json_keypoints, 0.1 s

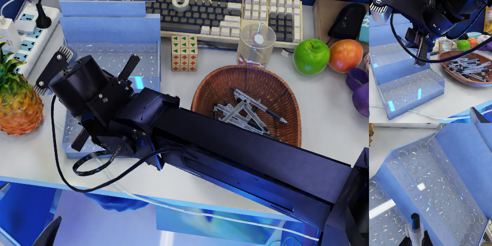R 419 99 184, 79 21 -58, 58 -58 57, 9. L 216 185 186, 83 -55 -2, -55 -83 -1, 88. Camera -3 -1 724, 55 -5 -83, -4 -100 4
{"right": {"points": [324.2, 73.5, 253.9, 410.3, 107.6, 176.2, 426.9, 90.9, 192.6]}, "left": {"points": [115.9, 251.8, 187.6, 185.9, 140.4, 185.2, 245.6, 230.1, 185.8]}}

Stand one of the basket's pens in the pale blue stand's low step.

{"right": {"points": [323.7, 92.4, 252.5, 419.0, 128.0, 188.1, 428.8, 113.4, 197.6]}, "left": {"points": [115.9, 251.8, 187.7, 185.9, 140.4, 185.3, 245.6, 230.1, 186.0]}}
